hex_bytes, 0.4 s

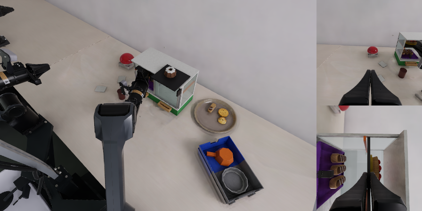R -58 558 639, 25 0 97, -2 -100 0, 5. L -459 456 566, 60 23 77, 79 1 -62, 0. Camera 698, 0 78 63, 100 0 0

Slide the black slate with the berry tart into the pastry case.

8037FB7F6800800800FFF800800800800800800FFF
